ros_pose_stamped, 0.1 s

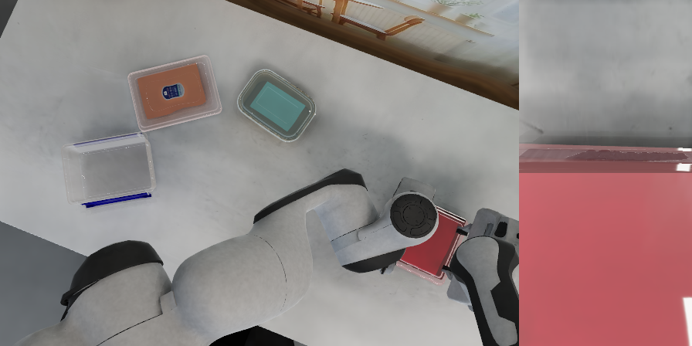R 525 -436 68, 0 29 -96, 100 1 0, 77. L 520 -301 69, -1 -25 -97, 100 -1 -1, 77. Camera 438 -14 973, 8 4 -100, 40 -92 0
right_pose: {position: {x: 0.5251, y: -0.4360, z: 0.0679}, orientation: {x: -0.697, y: -0.702, z: -0.104, w: 0.102}}
right_gripper: {position: 0.0766}
left_pose: {position: {x: 0.5199, y: -0.3012, z: 0.0689}, orientation: {x: 0.703, y: 0.700, z: -0.093, w: 0.086}}
left_gripper: {position: 0.0770}

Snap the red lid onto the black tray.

right_pose: {position: {x: 0.5264, y: -0.4341, z: 0.0620}, orientation: {x: -0.707, y: -0.694, z: -0.100, w: 0.098}}
right_gripper: {position: 0.0780}
left_pose: {position: {x: 0.5292, y: -0.3101, z: 0.0608}, orientation: {x: 0.708, y: 0.692, z: -0.098, w: 0.097}}
left_gripper: {position: 0.0778}
